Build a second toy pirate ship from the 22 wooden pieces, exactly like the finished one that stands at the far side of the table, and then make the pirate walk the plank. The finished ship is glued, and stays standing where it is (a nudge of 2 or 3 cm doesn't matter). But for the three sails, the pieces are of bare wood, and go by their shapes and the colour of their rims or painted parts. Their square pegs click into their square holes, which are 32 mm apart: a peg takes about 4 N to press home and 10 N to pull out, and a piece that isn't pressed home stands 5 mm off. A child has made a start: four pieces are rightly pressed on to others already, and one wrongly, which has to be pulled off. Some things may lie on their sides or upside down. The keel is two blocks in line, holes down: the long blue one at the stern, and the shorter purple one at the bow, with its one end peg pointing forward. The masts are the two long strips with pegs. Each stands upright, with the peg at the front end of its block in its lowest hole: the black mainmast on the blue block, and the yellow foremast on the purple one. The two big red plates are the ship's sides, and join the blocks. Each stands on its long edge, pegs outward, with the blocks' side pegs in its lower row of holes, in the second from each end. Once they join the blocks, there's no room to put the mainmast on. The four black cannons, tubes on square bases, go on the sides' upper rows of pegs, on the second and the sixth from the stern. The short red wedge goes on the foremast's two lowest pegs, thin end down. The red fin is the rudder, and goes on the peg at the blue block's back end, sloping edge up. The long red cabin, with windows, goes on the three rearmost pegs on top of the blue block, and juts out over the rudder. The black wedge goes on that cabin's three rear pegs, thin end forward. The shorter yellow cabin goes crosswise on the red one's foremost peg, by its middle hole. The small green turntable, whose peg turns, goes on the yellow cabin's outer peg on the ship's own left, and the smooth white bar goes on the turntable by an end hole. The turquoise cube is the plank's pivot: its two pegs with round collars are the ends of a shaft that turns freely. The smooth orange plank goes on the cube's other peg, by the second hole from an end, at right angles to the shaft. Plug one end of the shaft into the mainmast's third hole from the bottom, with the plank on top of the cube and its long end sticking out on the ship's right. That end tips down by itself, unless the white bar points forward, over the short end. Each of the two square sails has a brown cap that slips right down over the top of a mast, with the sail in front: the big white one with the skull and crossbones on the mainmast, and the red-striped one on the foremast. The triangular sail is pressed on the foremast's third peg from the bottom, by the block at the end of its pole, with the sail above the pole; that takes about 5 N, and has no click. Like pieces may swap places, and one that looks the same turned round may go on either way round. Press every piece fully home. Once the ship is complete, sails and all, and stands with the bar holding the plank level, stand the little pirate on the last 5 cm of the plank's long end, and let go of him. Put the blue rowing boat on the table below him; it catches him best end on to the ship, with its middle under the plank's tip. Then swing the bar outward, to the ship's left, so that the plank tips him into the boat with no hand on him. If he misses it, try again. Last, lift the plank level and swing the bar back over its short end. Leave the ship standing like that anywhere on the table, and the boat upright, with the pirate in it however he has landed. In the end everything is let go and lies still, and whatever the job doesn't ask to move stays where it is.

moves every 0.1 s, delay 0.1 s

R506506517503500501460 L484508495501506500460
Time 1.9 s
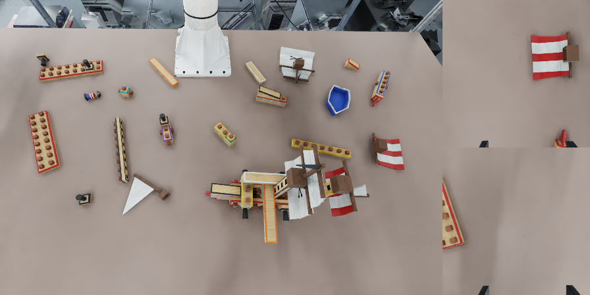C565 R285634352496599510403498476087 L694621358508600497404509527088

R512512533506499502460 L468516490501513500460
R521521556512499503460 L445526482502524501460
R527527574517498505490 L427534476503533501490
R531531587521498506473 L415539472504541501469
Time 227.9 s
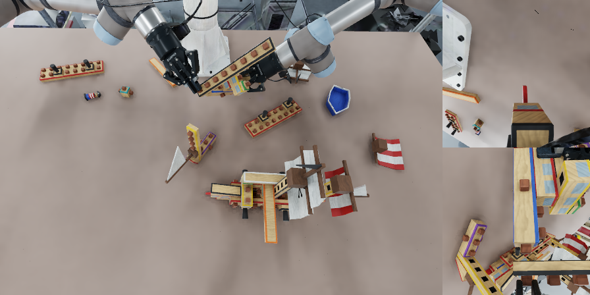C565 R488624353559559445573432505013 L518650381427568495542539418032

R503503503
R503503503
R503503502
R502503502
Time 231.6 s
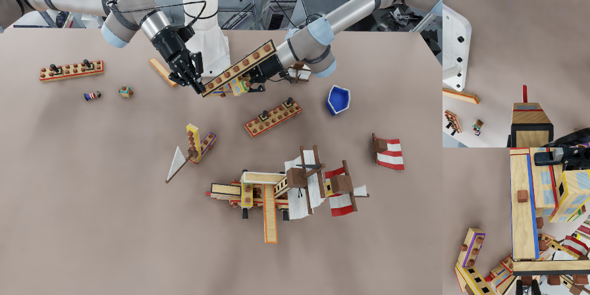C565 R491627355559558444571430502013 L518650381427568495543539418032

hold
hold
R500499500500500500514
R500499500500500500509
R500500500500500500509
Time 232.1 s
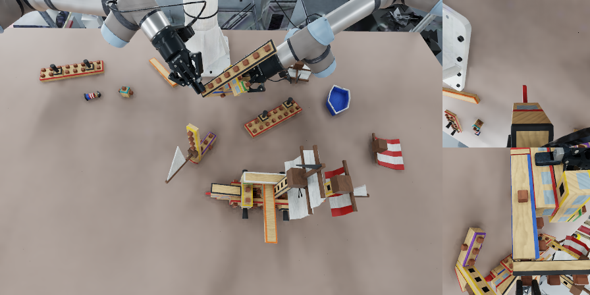C565 R491627355559558444571430502013 L518650381427568495543539418032

R500500500500500500509
hold
hold
hold
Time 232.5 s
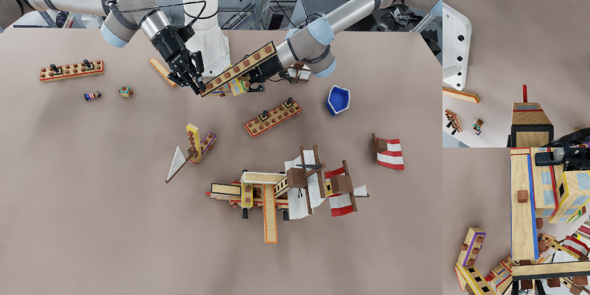C565 R491627355559558444572430502022 L517650381427568495542539418032

hold
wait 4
R492491508
R483483517
R470476527504502499500
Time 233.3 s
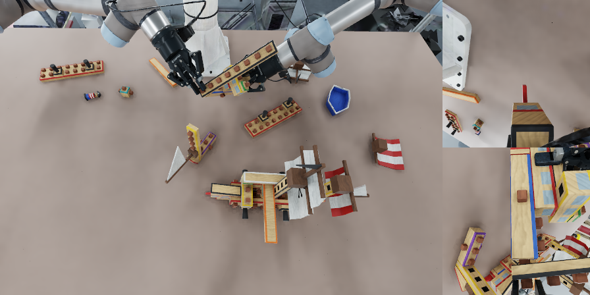C565 R490626356559558444571430502022 L518650381427568495542539418032

R459473534509505498500
R442481539520511496500 L501507503503497492490
R428491542530517495500 L502513506506494484490
R419502542537522494500 L504520509510490473490
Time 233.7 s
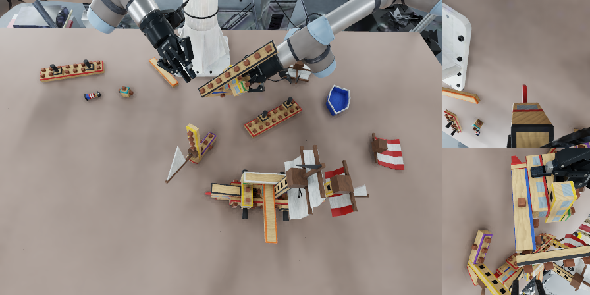C565 R479621364558563447570429491022 L518651381429570494545539419032

R414510542542526495500 L505524511512487464490
R415515540543530496500 L506526512513484458490
R416518537544532497500 L507526513512482455490
R418519535543534499500 L508526513510481454490
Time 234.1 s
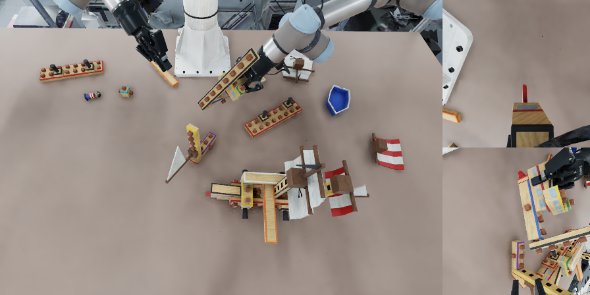C565 R459624374551577460560436453022 L518657384454589496564530429032

R420520533543536501500 L508526512508480454490
R422521532542537503500 L506523509506483461490
R424521531541538504500 L504521505504486468490
R425521531539539507500 L501518501502491479490
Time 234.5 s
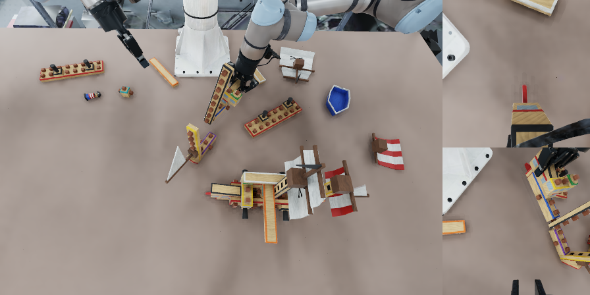C565 R440629382541588477541460418022 L520664386489599498581508442032

R426521530538540508500 L499518498501494487490
R427521530536541511500 L497517495501497493490
R428521529535542512500 L496517494501498496490
R428521529534542515500 L497513495
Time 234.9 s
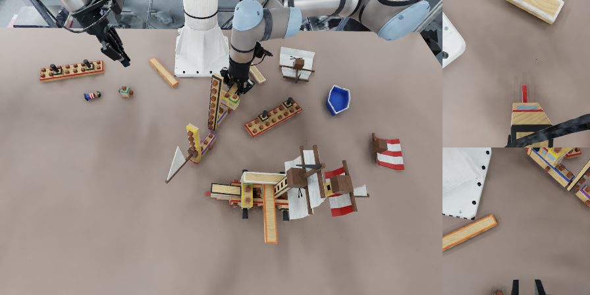C565 R424634388531595492516487402022 L520667386499600498584500445032

R428522529533542516500 L498509496
R427523529531542519500 L498505497
R427523529530542521500 L499503498
R426523529528542523500
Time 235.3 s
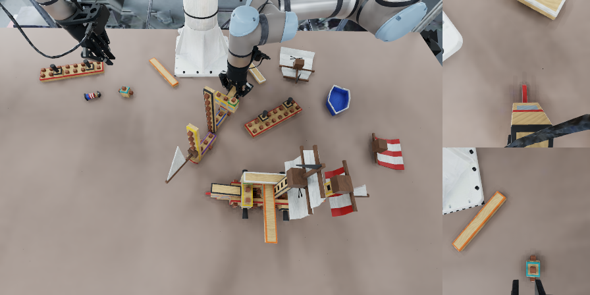C565 R407639395519598511481514403022 L519670385501600499584499446032

R425524530527542525500
R424524530525542527500
R422525531524542529500
R420526531523541532500
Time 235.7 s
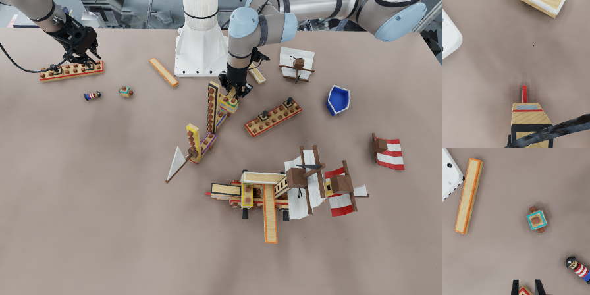C565 R390645402506595529446528421022 L519670384501600499584499446032

R418526532522540533500
R414527533520538535500
R412528535519537536500
R419526532515532533500
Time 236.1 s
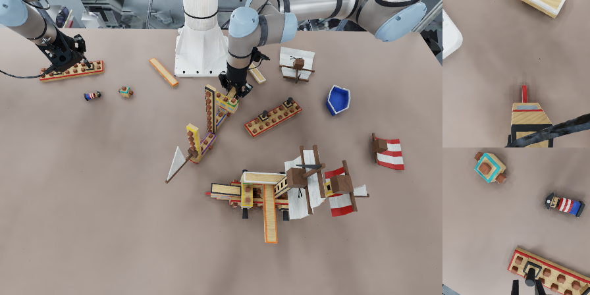C565 R370651410494588547417521449022 L519670384501600499584499446032

R428523528512527529500
R448516520508518520500
R466510513505511513500
R480505507503506507500
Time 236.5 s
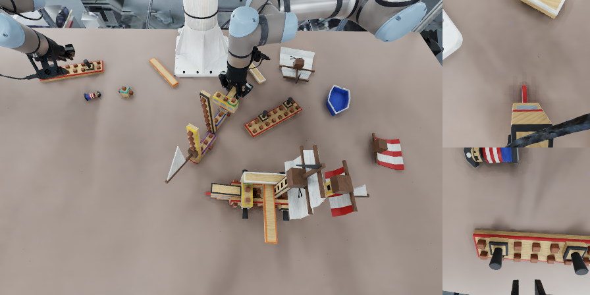C565 R352657417485579559404503472022 L519670384501600499584499446032

R490503504502503504500
R494501502
R497501501
R498500500
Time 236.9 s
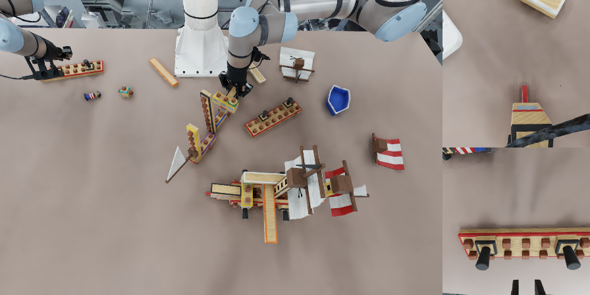C565 R350658418484578561403500475022 L519670384501600499584499446032

hold
hold
hold
hold
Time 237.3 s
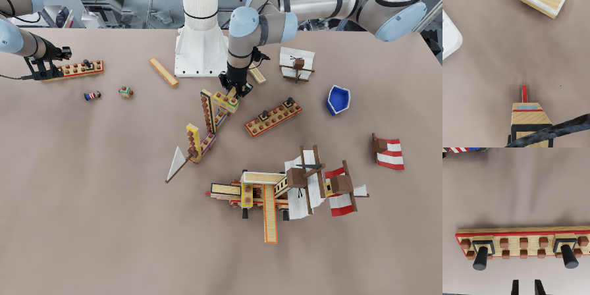C565 R349658418484578561403499475022 L519670384501600499584499446032

hold
hold
hold
hold
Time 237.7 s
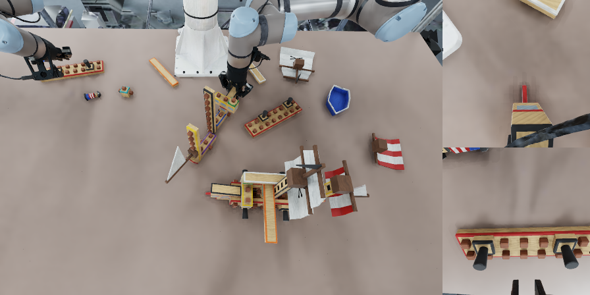C565 R349658418484578561403500475022 L519670384501600499584499446032

hold
R499514505
R497528510
R495537515
R494542517
R493539519
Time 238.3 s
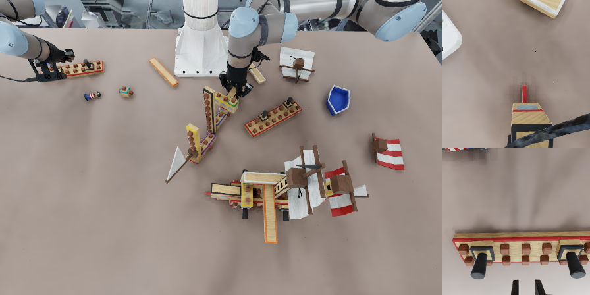C565 R349664420484578561403500475022 L519670384501600499584499446032

R493535520
R494527518
R495521515
R496514511
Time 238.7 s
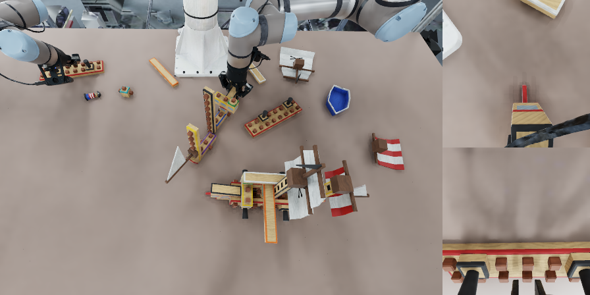C565 R348672424484578561403500475022 L519670384501600499584499446032

R496509507
R497505504
R497503502
R497502501
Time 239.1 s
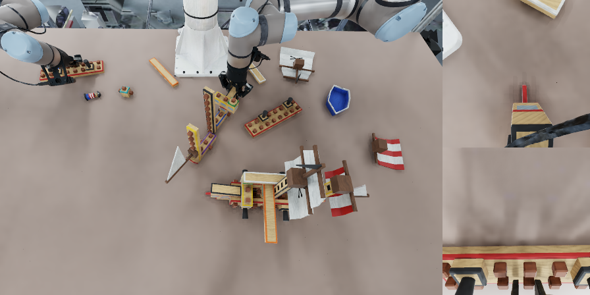C565 R348674426484578561403500475022 L519670384501600499584499446032

R497501501
R498501501
hold
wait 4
R499499500500499500478 L500500500499500501490
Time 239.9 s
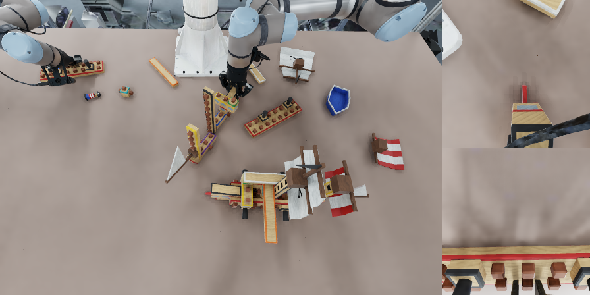C565 R347674426484578561403500475022 L519670384501600499584499446032

R500499500500499500478 L500501500
R500486500500499500478 L500502500
R501472500 L501503501
R508456497497499497486 L501502501
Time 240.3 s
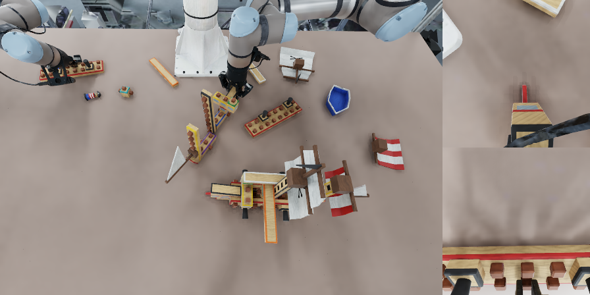C565 R347673426483578561403500474014 L519670384500600498584499446032

R515443494495498494486 L501502501
R538442485492496490486
R559444477489494486490
R579456469486492483490
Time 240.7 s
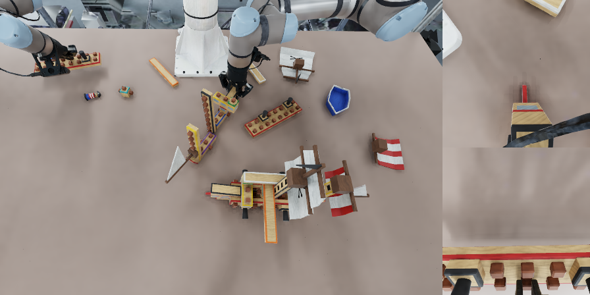C565 R352660424486581557404504472014 L519671385500600498584499446032

R592466464483491481490
R601477460481489479490
R606484458479488478490
R608492458478487478490
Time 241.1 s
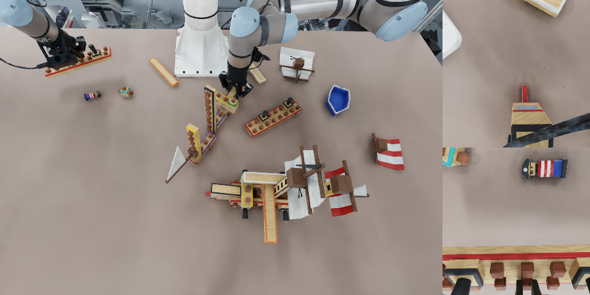C565 R371653416494589546408512464014 L519671385500600498584499446032

R610496457477487478490
R610501457476486478490
R611504457475486478490
R611508458474486479490
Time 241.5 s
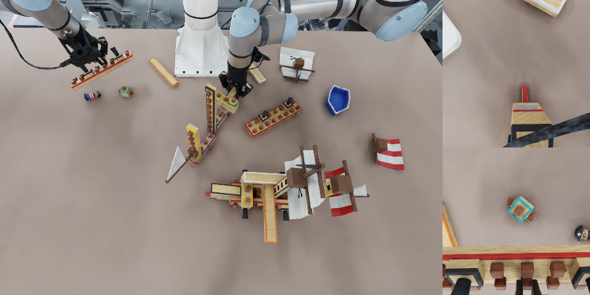C565 R400652405508596526417521449014 L519671385500600498584499446032

R610511458473486480490
R609514458473486481490
R609516458473486482490
R608518457473486483490
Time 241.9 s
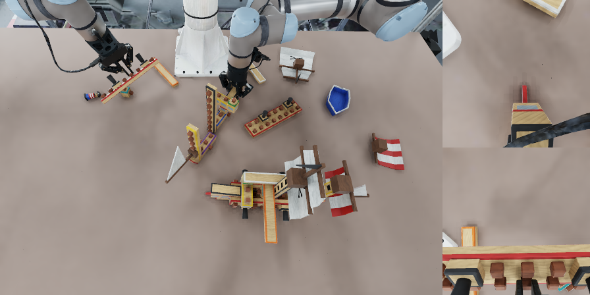C565 R426655394522597506427520434014 L519671385500600498584499446032

R608520457473486484490
R607523457473487486490
R606525458474488487490
R603528458475489488490
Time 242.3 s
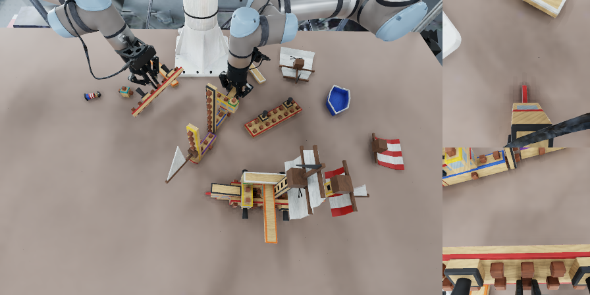C565 R451661384535593487438513423014 L519671385500600498584499446032

R600530459476490489490
R584529464481492492490
R569527469485494494490
R552524476491496496490
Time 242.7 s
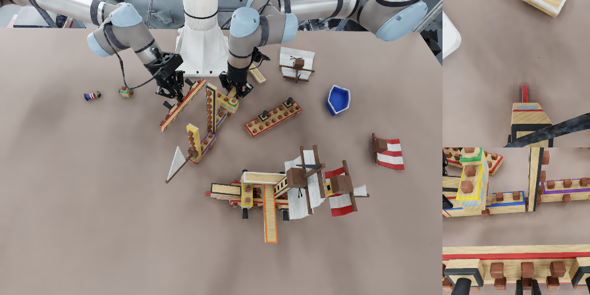C565 R471668375543587475444504417014 L519671385500600498584499446032

R540521480494498498490
R530515485497499498490
R524509486
R519506488496500494490
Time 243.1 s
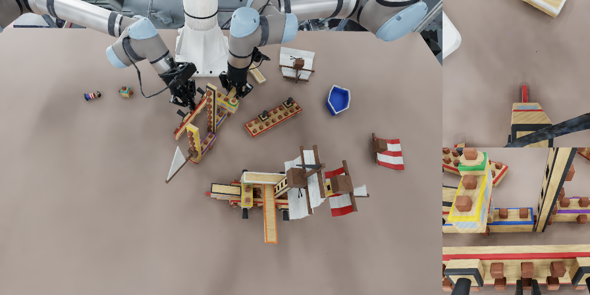C565 R482673370546584471447500415014 L519671385500600498584499446032

R517504489493500489490
R515504490490500484490
R515504491488500480490
R514504492487500479490
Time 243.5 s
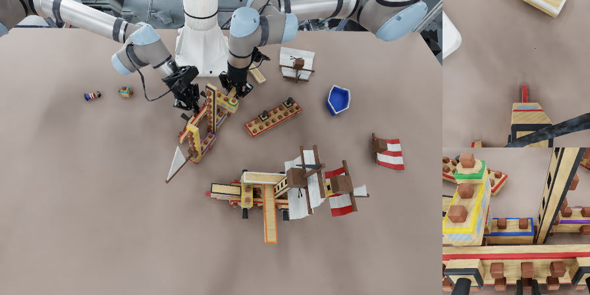C565 R485675368552579467447499415014 L519671385500600498584499446032

R514504492488500480490
R510503495491500485490
R507501496494500490490
R505500498497500494490
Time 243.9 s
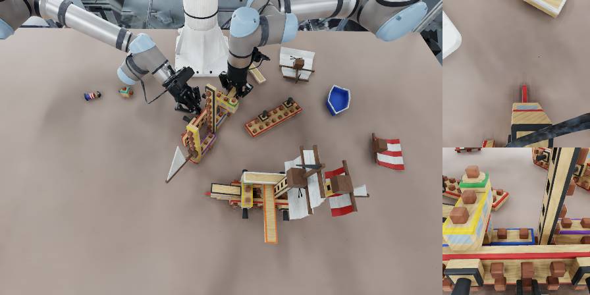C565 R488676366564565459447499415014 L519671385500600498584499446032

R503500499498500497490
R503499500
R502499500
R502499500
